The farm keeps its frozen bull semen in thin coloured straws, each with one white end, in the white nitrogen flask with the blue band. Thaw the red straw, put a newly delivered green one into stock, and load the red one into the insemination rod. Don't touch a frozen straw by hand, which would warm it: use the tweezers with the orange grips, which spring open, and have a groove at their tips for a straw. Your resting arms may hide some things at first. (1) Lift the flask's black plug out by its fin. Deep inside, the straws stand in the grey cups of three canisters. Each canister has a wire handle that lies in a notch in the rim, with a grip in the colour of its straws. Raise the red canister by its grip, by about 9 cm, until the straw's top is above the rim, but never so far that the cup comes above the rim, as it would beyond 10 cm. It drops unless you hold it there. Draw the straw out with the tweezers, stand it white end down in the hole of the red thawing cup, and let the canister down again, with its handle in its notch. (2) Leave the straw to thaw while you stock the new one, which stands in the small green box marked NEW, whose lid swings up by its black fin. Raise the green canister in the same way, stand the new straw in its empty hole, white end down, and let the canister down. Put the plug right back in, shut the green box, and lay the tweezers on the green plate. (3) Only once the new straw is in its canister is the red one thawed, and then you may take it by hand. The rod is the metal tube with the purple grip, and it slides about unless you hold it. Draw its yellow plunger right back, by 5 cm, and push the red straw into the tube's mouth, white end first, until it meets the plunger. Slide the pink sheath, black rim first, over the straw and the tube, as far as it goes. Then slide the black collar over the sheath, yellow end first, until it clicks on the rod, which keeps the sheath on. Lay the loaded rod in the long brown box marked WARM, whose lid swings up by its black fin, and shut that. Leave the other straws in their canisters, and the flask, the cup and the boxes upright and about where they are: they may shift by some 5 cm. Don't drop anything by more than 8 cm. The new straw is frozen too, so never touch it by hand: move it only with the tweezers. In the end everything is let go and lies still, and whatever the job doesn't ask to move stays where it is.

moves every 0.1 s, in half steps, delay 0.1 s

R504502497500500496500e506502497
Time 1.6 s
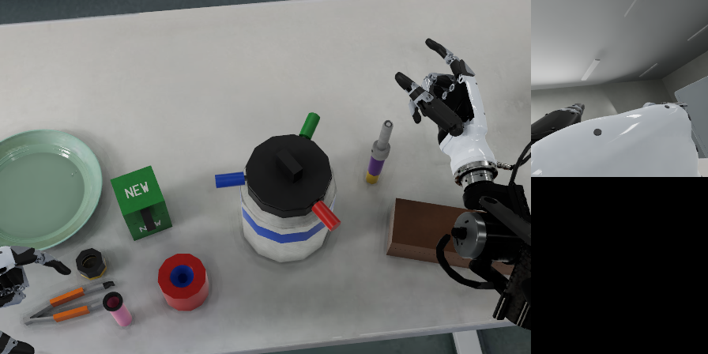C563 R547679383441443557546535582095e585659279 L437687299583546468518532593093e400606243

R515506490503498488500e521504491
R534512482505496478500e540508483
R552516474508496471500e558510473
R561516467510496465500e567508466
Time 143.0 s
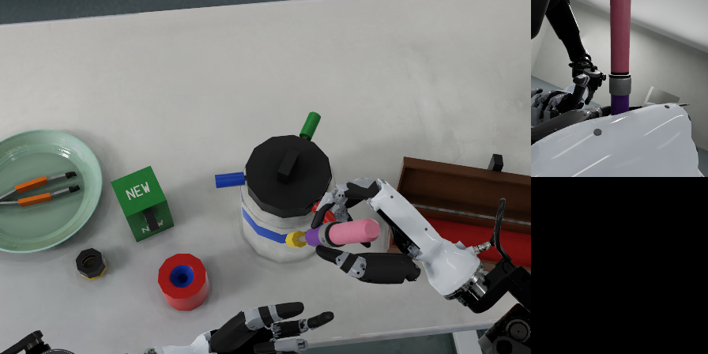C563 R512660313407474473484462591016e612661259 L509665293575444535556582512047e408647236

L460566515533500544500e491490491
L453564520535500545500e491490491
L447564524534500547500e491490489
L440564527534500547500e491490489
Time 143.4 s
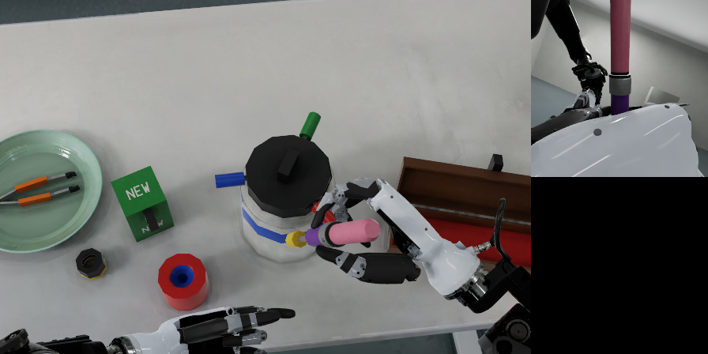C563 R512660313407474473484462591016e612661259 L501678297591463521528590535047e406645235

L436560528534500547500e491490489
L430554532532500548500e491490491
L425548535532500548500e491488491
L423544535532500546500e491488491
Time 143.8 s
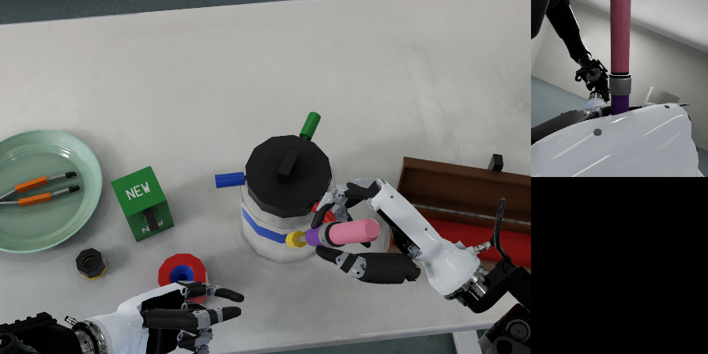C563 R512660313407474473484462591016e612661259 L489689303599492514498582557047e405643233

L421536536532502546500e493490491
L419530536531502546500e493490491
L419524536529502544500e493490491
L419518534527502544500e493490491
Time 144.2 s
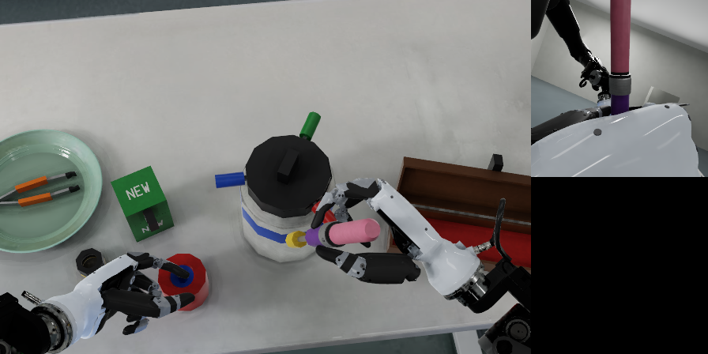C563 R512660313407474473484462591016e612661259 L473696311597522514475561576047e403640231

L421512532525502541500e493490491
L426508531523502539500e495490491
L430504530523502539500e495490493
L434498526522504537500e495492493
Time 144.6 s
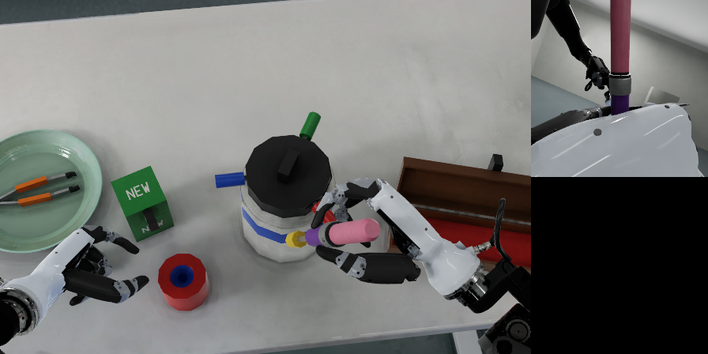C563 R512660313407474473484462591016e612661259 L457698318586547518463535586047e402639230

L441494523520504533500e495492493
L445496519516502530500e495492493
L452494516515502526500e497494496
L458492515511502522500e497494496
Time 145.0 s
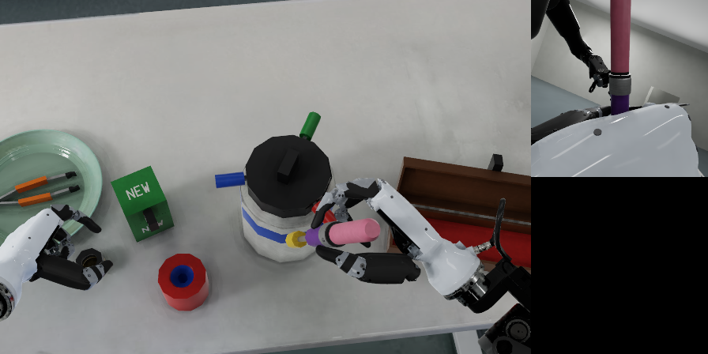C563 R512660313407474473484462591016e612661259 L446697323574563523460513591047e401637229

L464494512510502519500e499496496
L470496510508502517500e498498498
L479498505505500511500e498498498
L488498502503500506500e498498498
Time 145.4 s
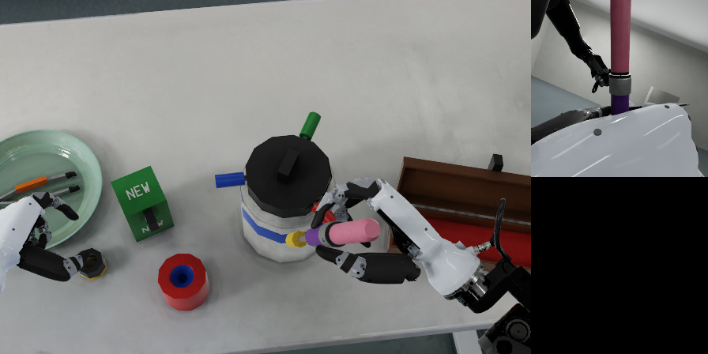C563 R512660313407474473484462591016e612661259 L440695325566570527461502592047e401636228

L494500501e500500498
L496502500
hold
hold
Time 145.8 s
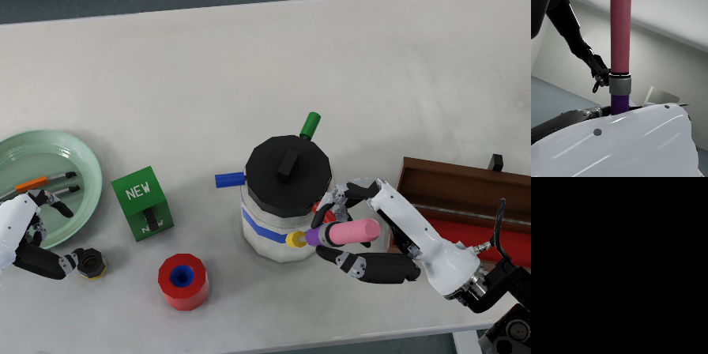C563 R512660313407474473484462591016e612661260 L438695326564571528461500592047e401636228

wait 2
R497504494495496493490 L500512500
R493508489489492489490 L500524500500498500500
R494510487488488486490 L500532500
R493510489488488486490 L502532500498496500500
R493508489490488487490 L502530500
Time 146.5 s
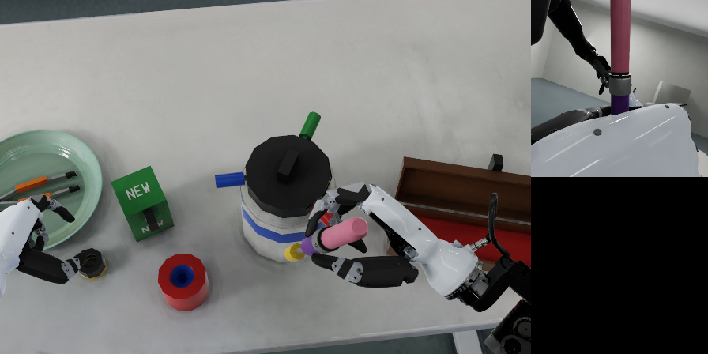C563 R510662311407479469476470592016e614658261 L438699326564572528460500591048e402639228

R493508489490488487490 L502530498
R493510489488490486490 L502532498500496500500
R493510489488490486490 L502532498
R494510487488488486490 L502532498
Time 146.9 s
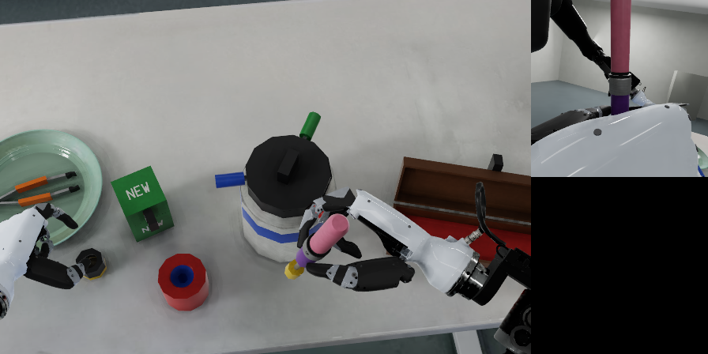C563 R509664308408484463467481592016e616655263 L438705326563572530458500591048e404642229

R493508489488488486490 L500532500500498498500
R493508489488488486490 L502532500500496500500
R493510489489490489490 L504532499
R495508491491492491490 L504530499
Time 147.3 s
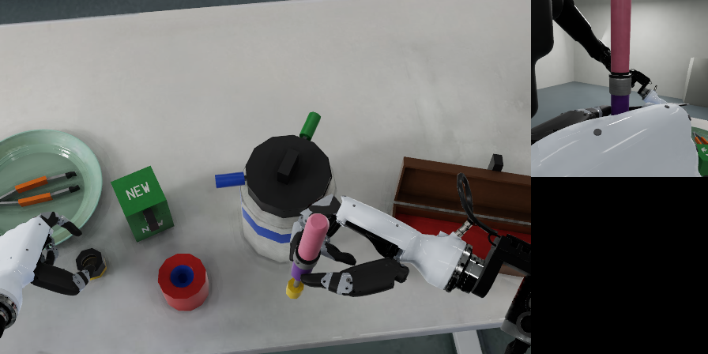C563 R507666306410489457458493590016e617652266 L438711326562572531456499590048e406645230

R497506494493494491490 L502528498498498498500
R499502496497496496490 L502520498
L502518500
L500520500
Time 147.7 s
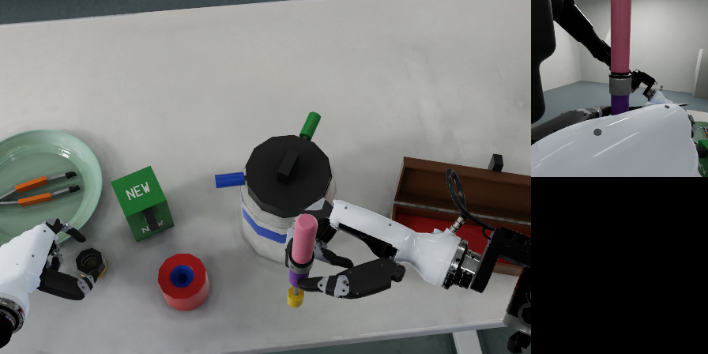C563 R506666305411491454454498589016e616651268 L438716326562572531455500589048e408648230

L502520500
L502518500
L502516500
L502510500
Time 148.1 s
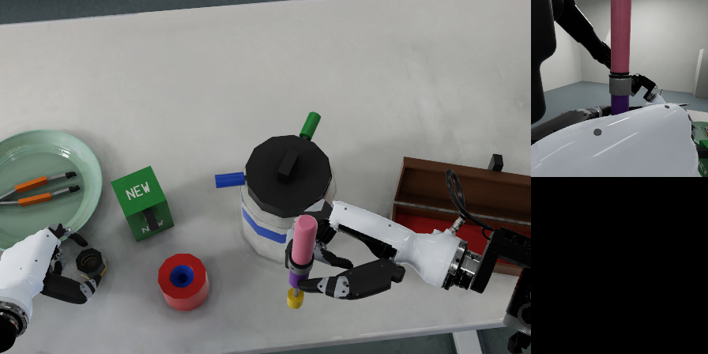C563 R506666305412491454454498589016e616651268 L438720326562572531455501589048e409650231

L502504500500500500460
L502500500500500500460
L502500500500500500482
L502500500500500500482
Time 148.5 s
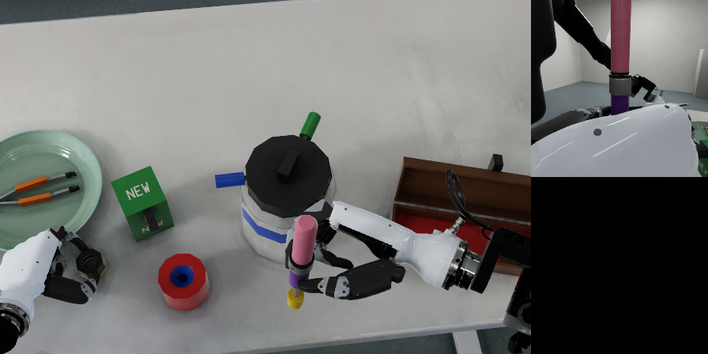C563 R506667305412491454454499589016e617650268 L438721326562572531455501589034e409650231

L500500500500500500482
L500496500
L500490500
L500488500
L498490500
L498490500
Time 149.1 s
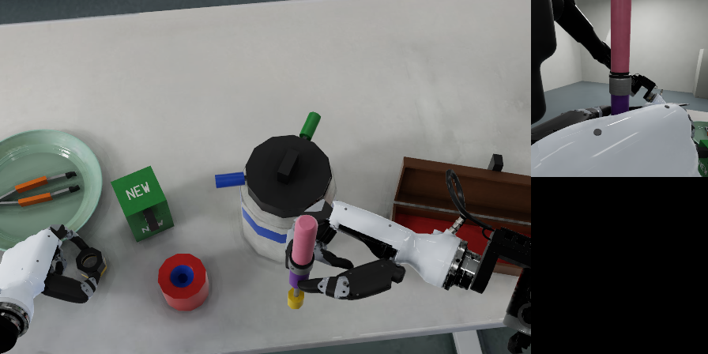C563 R506667305412491454454499589016e617650268 L438719326562572531455501589034e409650231

L500490500
L500490500
L498490500
L498490500
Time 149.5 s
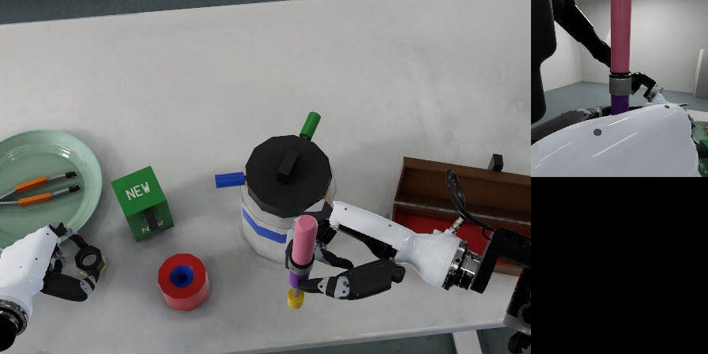C563 R506667305412491454454499589016e617650268 L438717326562572531455501589034e408649230

L498492500
L500492500
L498490500
L500490500
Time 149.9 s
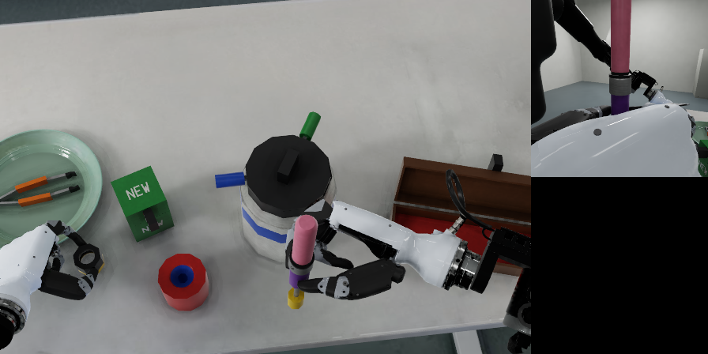C563 R506667305412491454454499589016e617650268 L438716326562572531455501589034e407648230

L498490500
L500494500
hold
hold
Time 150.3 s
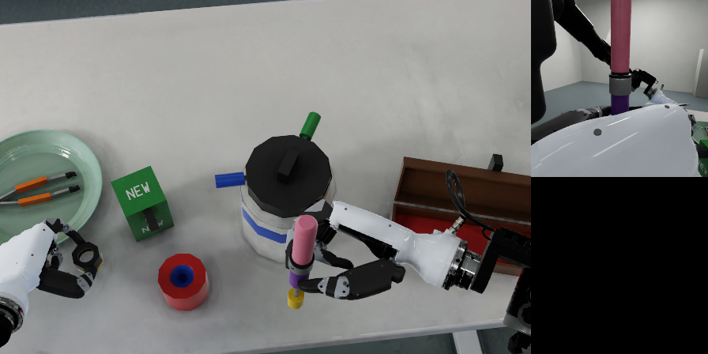C563 R506667305412491454454499589016e617650268 L438714326562572531455501589034e407647230

hold
L503488506500502500490e496494503
L511452522502508498490e488476515
L523404539503518494490e476452527
L535358545505528493490e469428534
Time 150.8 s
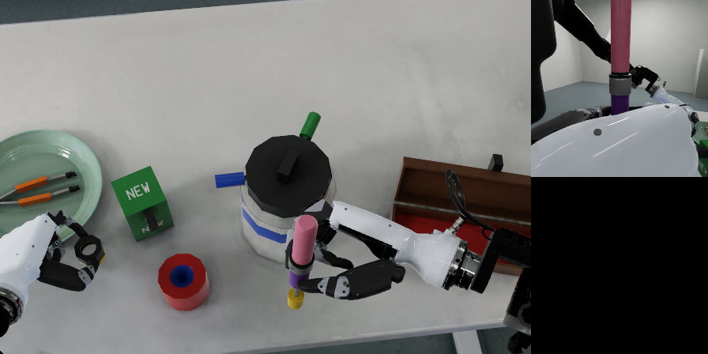C563 R506667305412491454454499589016e617650268 L440709328565571528459502591034e405643232

L548322538507536493490e466408532
L557300515507542495490e469396524
L562294488508546497490e472390511
L562304457508544499490e478392495
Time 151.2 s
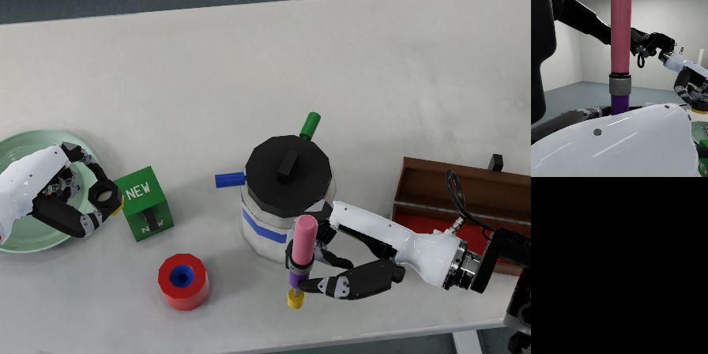C563 R506667305412491454454499589016e617650268 L452675331575565510484503599034e400627237

L556328436506542503490e486402482
L545362427503536504490e491420475
L532398436503526504490e495442475
L517440458503516504490e498466482
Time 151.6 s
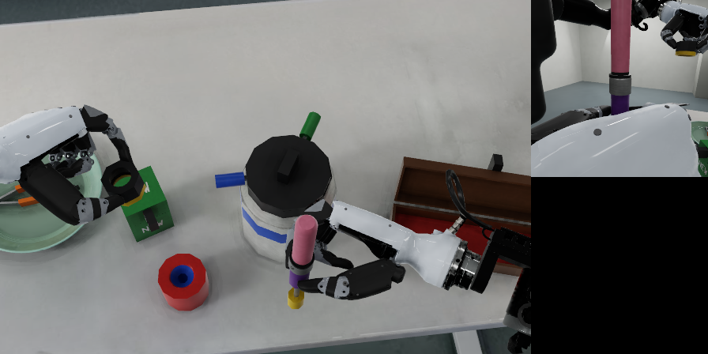C563 R506667305412491454454499589016e617650268 L464644318576564489512502599034e397610235

L504474482502506502490e499486492
L500494496
hold
hold
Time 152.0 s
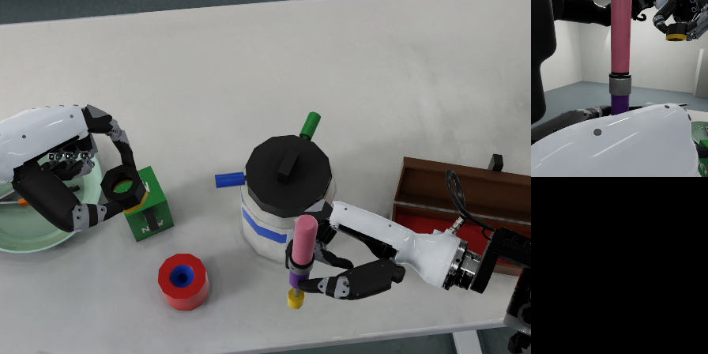C563 R506667305412491454454499589016e617650268 L466639314574565486517501599034e397606233

hold
L506498501e501500504
L526490501500504496490e504500517
L554476503503510492490e506496531
L578464502503514492490e512490546
L595454498503518492490e519482557
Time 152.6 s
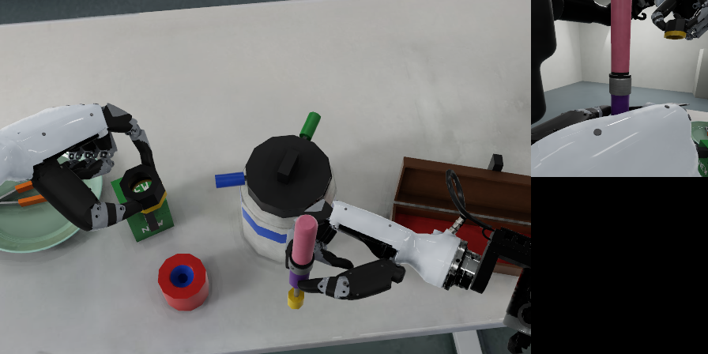C563 R506667305412491454454499589016e617650268 L472638314576563483520502598034e398605237

L606452489504520497490e524472564
L609454483504520500490e532460563
L606460475503520504490e539448559
L594468473503518510490e542442552
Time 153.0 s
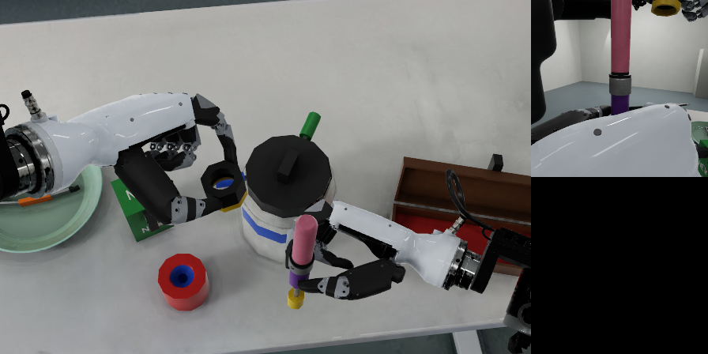C563 R506667305412491454454499589016e617650268 L491632312574561473531503595034e403600248

L578474471504514513490e543440540
L560482475504510515490e539446529
L543488481504508513490e532456518
L526494489503504508490e521470511
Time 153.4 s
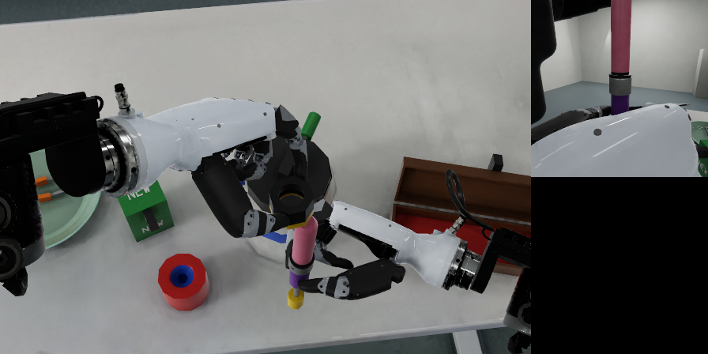C563 R506667305412491454454499589016e617650268 L504629307566567468538507592034e410590255

L513494496e510486503
L504496499
hold
hold
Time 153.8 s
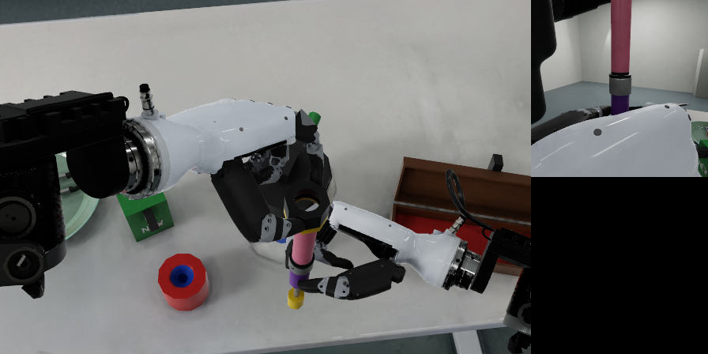C563 R506667305412491454454499589016e617650268 L507628306564570468539507592034e412587256

hold
L502504498504500499490
L502510496506500499490
L500520496504500499490
L498522498504500499490
L498526498
